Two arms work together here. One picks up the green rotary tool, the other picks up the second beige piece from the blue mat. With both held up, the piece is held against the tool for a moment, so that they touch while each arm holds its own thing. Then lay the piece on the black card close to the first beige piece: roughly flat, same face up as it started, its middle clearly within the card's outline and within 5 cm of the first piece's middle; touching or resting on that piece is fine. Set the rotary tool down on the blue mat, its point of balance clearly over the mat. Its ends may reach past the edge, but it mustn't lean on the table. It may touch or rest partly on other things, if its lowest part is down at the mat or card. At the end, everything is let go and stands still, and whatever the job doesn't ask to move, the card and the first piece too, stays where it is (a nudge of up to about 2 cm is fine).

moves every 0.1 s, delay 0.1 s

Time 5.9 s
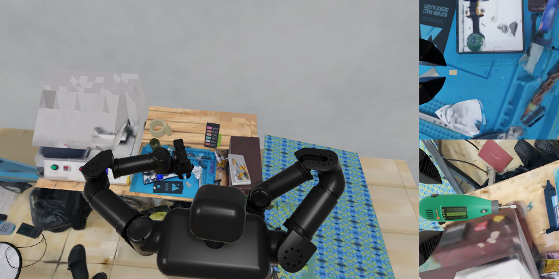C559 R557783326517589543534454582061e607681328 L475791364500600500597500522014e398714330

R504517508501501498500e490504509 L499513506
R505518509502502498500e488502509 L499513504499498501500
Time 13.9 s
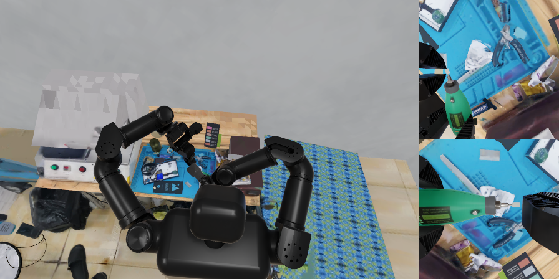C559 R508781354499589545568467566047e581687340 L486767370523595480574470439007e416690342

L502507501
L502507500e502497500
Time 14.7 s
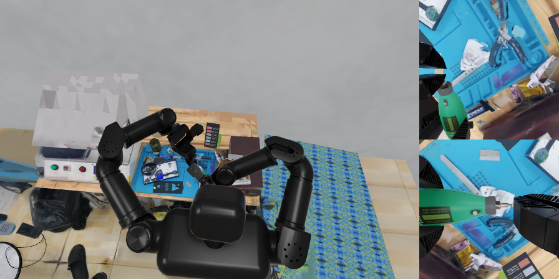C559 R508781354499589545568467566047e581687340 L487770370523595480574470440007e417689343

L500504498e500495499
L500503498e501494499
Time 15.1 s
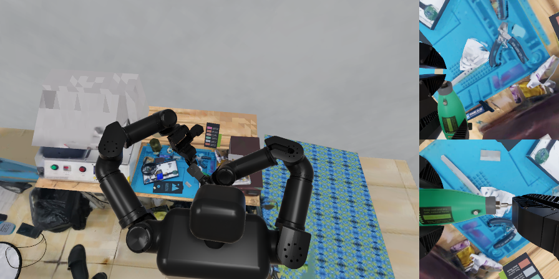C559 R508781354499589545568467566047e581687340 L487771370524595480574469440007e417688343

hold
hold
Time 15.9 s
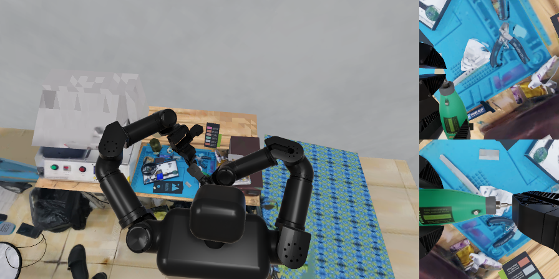C559 R508781354499589546569467565047e581687340 L486771370523595480574469440007e417688343

R503505495495505502490 L482495504503493503494
R501505498494510503490 L473503496503488505494
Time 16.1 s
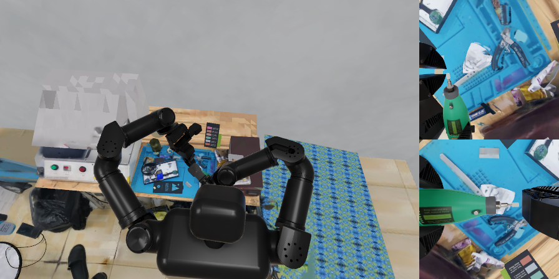C559 R509781354500590545571469564047e582688340 L484769370523596481576471442007e415687342

R499505500493513504490 L470508489503486506494e472485477
R500504499495508503490 L479507491501491504494e483489485
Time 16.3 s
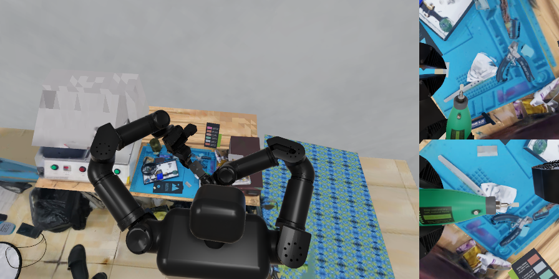C559 R509782354501591541576473559047e583689340 L479771369520597485582475449007e411685338

R499504500494509504490 L480506491502491504494
R498506499492513505490 L474509490503487506494
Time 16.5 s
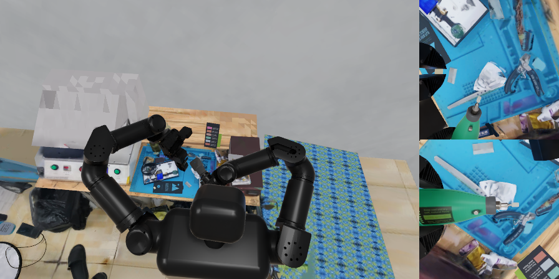C559 R509782355501593538581477555047e584690340 L474772367518597487586478454007e407683334

R499505500494509503490 L480506491502491504494
R500505499494509503490 L482505491502491504494
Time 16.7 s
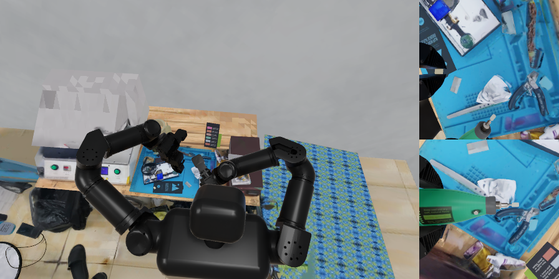C559 R508783355502594533586482548047e585692341 L469774365515598490590482461007e402683330

R499505499492513505490 L474508489503487505494
R499504499494509503490 L481507490501491503494
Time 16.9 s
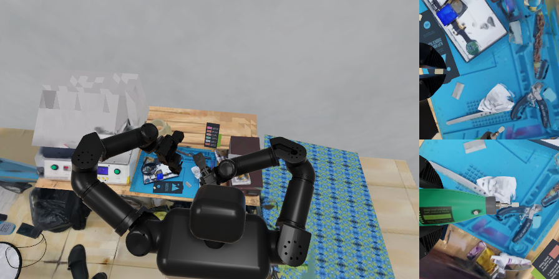C559 R508784355502596529590486542047e585693341 L465776363512599493594486468007e399683327

R498504499494509503490 L482506490501491503494e486500483
R497505499492512505490 L475508490503487506494e480504477
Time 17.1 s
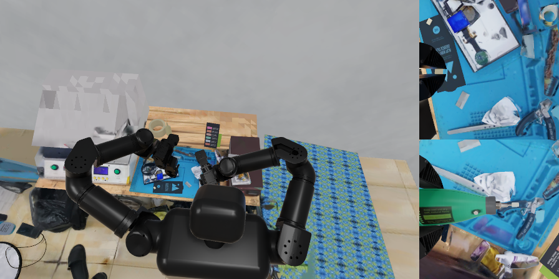C559 R508784356501597525593489536047e586694340 L461777360510599494596489474007e395685323

R499505499495508504490 L481506491502491504494
R499505499495509503490 L484507491502491503494
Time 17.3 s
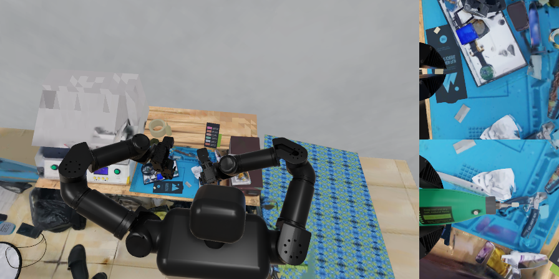C559 R507785356500598521596494529047e587696340 L456779358506600496598493482007e391685319

R497506498492513505490 L476510491503487506494
R498506499491515506490e510524497 L476518488502489504494
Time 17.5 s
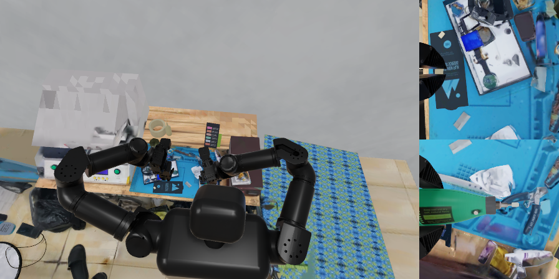C559 R507786356499599517598497522047e588698340 L452781356503600498599497489007e388688315

R498506500491515506490e512528496 L482521491501494502494
R497505496493509504490 L490513496
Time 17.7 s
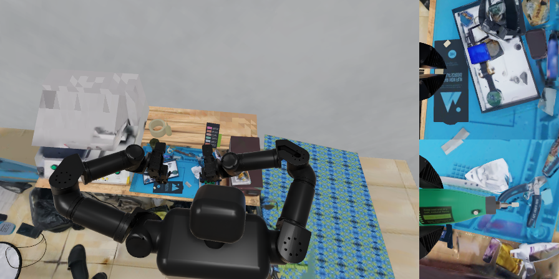C559 R507786357497599512599502511047e590702340 L448785354500600500600500496007e385692311

R498505497496505502490 L494513497
R498505497496504502490 L494516499
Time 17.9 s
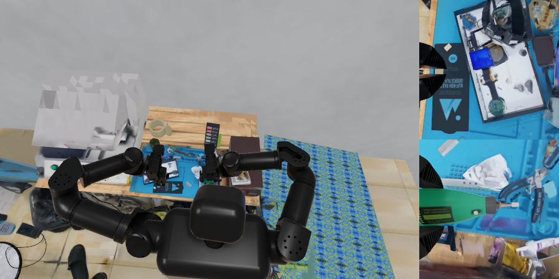C559 R507787357496600508600504504047e591705339 L446787353500600499600500497007e384693310

R498506497496505502490 L493518497
R498504498497503502490e504515498 L494513499
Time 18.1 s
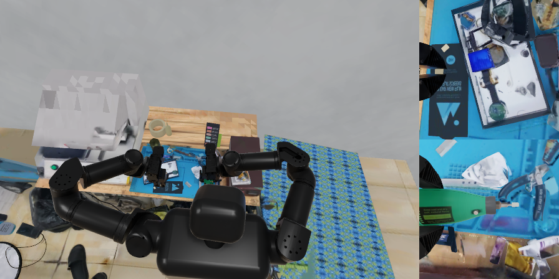C559 R507788358495600507600505501047e591706339 L445791352500600500600500496007e384694309

R499507497e503517497 L496509501
R499510496 L497507502
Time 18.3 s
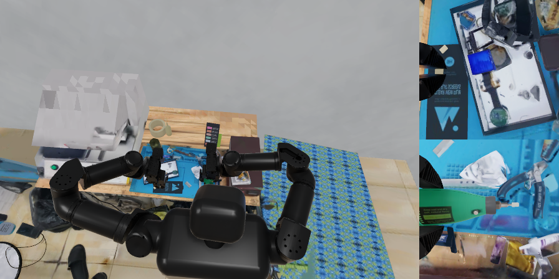C559 R506789358494600506600506499047e592708339 L444793352500600499600500497007e384695309

R498510495 L497505502
R498509496 L497504501
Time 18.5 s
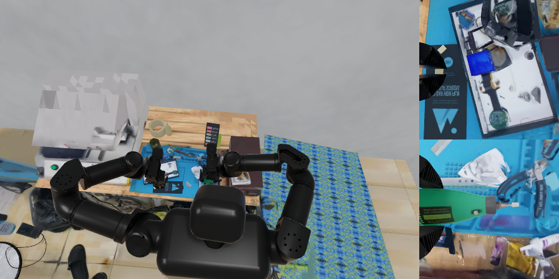C559 R507791358494600505600506498047e592711339 L444794352500600499600500497007e384696309

R499509495 L497504502
R499507495 L498504502
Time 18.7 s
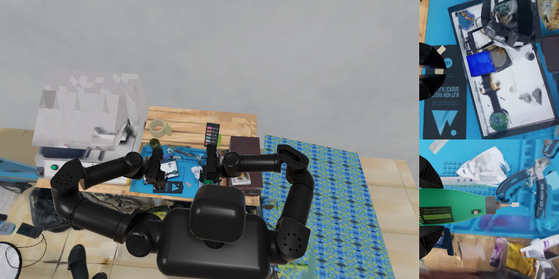C559 R506792358494600505600506498047e592711339 L444795351500600499600500497007e384696309

R499507495 L498504502
R498507496e500510499 L499505502
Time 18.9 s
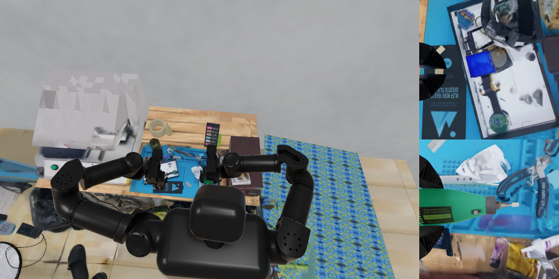C559 R507793358494600505600506498047e592712339 L443796351500600499600500497007e384696309

R498507495e500510499 L499504502
R497504494 L498502502
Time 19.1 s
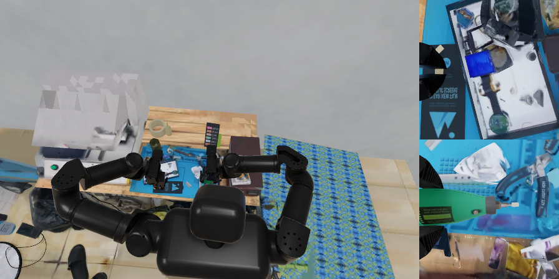C559 R507794358494600505600506498047e592713338 L444797351500600499600500497007e384696310

R498501496 L498501502
R498501496 L499500502
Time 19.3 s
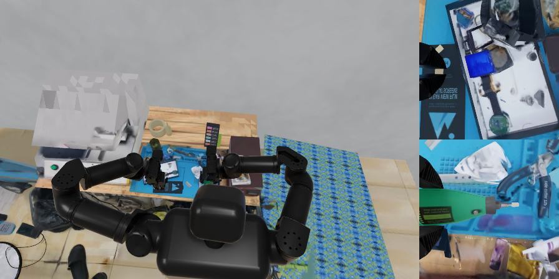C559 R506795358494600505600506498047e592714338 L443797351500600499600500497007e384696310

R498501496 L499500502
R498501496 L499500502
R498501496 L499500502
R499501497
R499501497
R499500497
R499500497
hold
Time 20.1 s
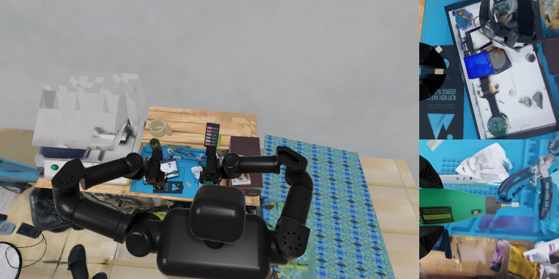C559 R506795357494600505600507499047e592714338 L443797352499600499600501497007e384696310

hold
hold
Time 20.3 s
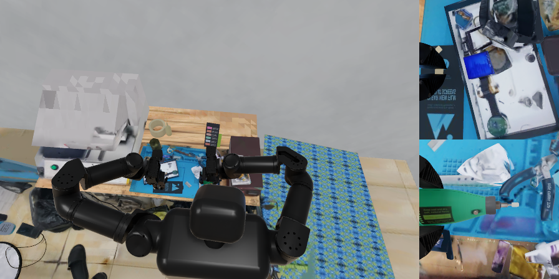C559 R506795357493600504600507499047e592714338 L443797352499600499600501497007e384696310

R501500500500500500520 L500500500500500500514
R501500500500500500520 L500500500500500500511
